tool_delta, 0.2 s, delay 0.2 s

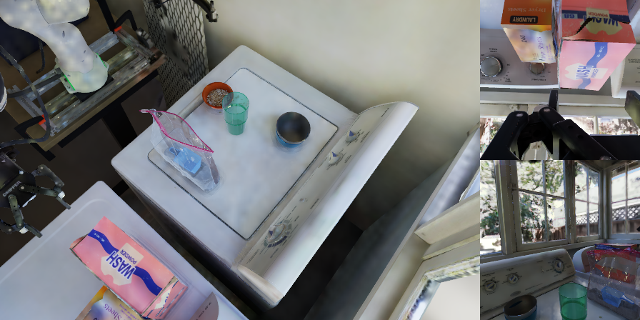R -389 678 200, 60 64 -47, 61 1 79, 67. Camera 984, 0 89 45, 100 0 0

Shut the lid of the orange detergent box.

R502503498497500500517
